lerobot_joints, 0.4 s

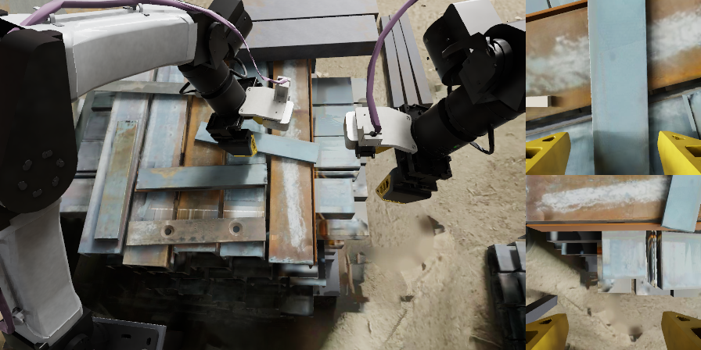R joints 17 96 71 -60 -24 -77, 279 -124 99, -6 41 -91, 100 9 -2, 61. L joints -20 123 89 -52 23 77, 367 74 24, -8 -39 -92, -99 15 2, 58. Camera 52 -2 554, 41 9 -91, 11 -99 -5
{"right_j1.pos": 17.1, "right_j2.pos": 95.9, "right_j3.pos": 70.5, "right_j4.pos": -60.1, "right_j5.pos": -24.0, "right_j6.pos": -76.9, "right_grip.pos": 65, "left_j1.pos": -20.3, "left_j2.pos": 122.8, "left_j3.pos": 89.1, "left_j4.pos": -52.2, "left_j5.pos": 23.4, "left_j6.pos": 77.3, "left_grip.pos": 61}

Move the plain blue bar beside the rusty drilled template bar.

{"right_j1.pos": 17.1, "right_j2.pos": 95.9, "right_j3.pos": 70.5, "right_j4.pos": -60.1, "right_j5.pos": -24.0, "right_j6.pos": -76.9, "right_grip.pos": 66, "left_j1.pos": -20.4, "left_j2.pos": 123.5, "left_j3.pos": 88.0, "left_j4.pos": -50.2, "left_j5.pos": 23.8, "left_j6.pos": 77.1, "left_grip.pos": 61}
